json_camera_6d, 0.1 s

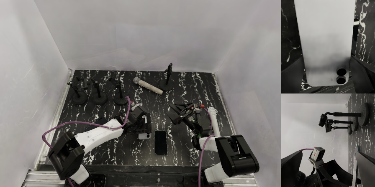R 168 87 876, -59 -67 45, -3 57 82, 90. L 23 207 882, 39 17 91, 92 -18 -36, 71. Camera 943, 2 -57 -82
{"right": {"position": [0.168, 0.087, 0.876], "rotation": [0.807, -0.470, 0.357, -0.028, 0.575, 0.818], "gripper": 0.090}, "left": {"position": [0.023, 0.207, 0.882], "rotation": [-0.107, -0.968, 0.226, 0.916, -0.184, -0.355], "gripper": 0.071}}

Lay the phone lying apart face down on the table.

{"right": {"position": [0.168, 0.087, 0.876], "rotation": [0.807, -0.470, 0.357, -0.027, 0.575, 0.818], "gripper": 0.090}, "left": {"position": [0.003, 0.217, 0.890], "rotation": [-0.030, -0.983, 0.182, 0.994, -0.048, -0.098], "gripper": 0.030}}
